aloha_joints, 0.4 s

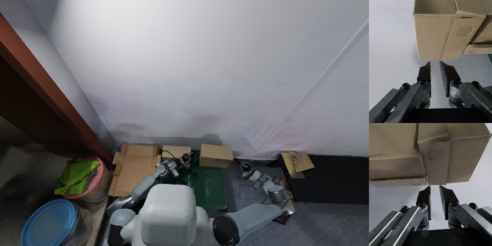R joints -163 -23 61 54 -29 36 86, 501 -456 126, 70 71 0, 0 0 100, 15. L joints 45 -64 13 -99 59 -11 5, 525 -127 171, 58 -81 -1, -1 0 -100, 14. Camera -42 -33 1224, 63 0 -77, 3 -100 2
[0.782, -1.118, 0.223, -1.731, 1.029, -0.191, 0.088, 0.14, -2.845, -0.406, 1.059, 0.950, -0.514, 0.622, 1.493, 0.15]

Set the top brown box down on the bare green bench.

[0.751, -1.190, 0.261, -1.704, 1.067, -0.164, 0.111, 0.14, -2.777, -0.380, 1.062, 1.066, -0.499, 0.578, 1.396, 0.15]
